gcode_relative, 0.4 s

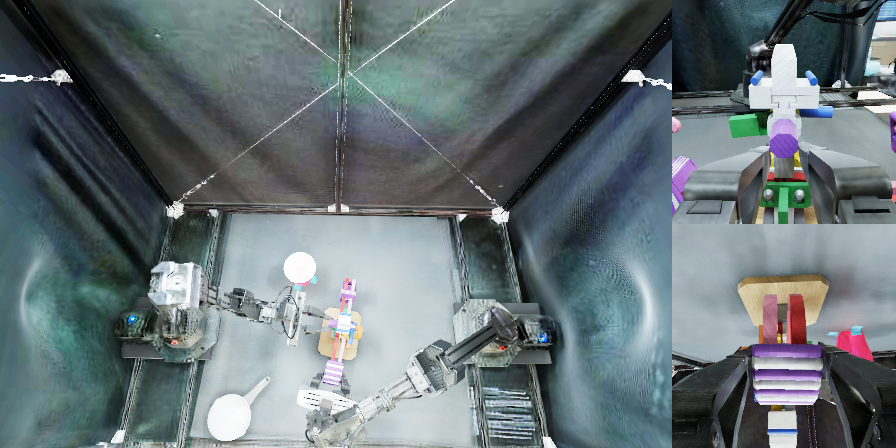R -137 10 116, 63 -12 -77, 20 98 1, 45. L -1 22 135, -13 -99 -2, -99 13 0, 19. Camera -219 16 1240, 44 -1 -90, 1 -100 1

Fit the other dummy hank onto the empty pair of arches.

T1 G91 G1 X-3.5 Y0.8 Z-6.6 A0.3 B2.0 C0.1 S40.6
T2 G91 G1 X0.3 Y-0.1 Z-0.7 A0.1 B0.2 C0.5 S8.0
